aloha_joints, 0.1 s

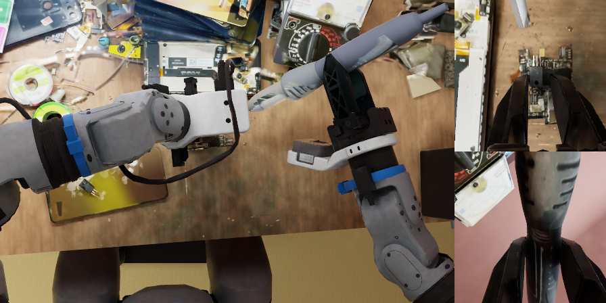R joints 5 -65 28 -28 -84 26 3, 297 -188 154, 95 26 -15, -11 75 65, 26. L joints -63 27 -71 2 -41 55 -21, 243 -58 15, 4 -52 -85, -99 -10 1, 18. Camera 170 15 697, 5 -14 -99, -1 -99 14
[-1.099, 0.466, -1.233, 0.026, -0.719, 0.959, -0.365, 0.22, 0.081, -1.136, 0.497, -0.481, -1.462, 0.459, 0.057, 0.32]

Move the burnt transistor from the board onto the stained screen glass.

[-1.092, 0.462, -1.239, 0.035, -0.712, 0.949, -0.361, 0.22, 0.081, -1.136, 0.497, -0.480, -1.462, 0.459, 0.057, 0.00]
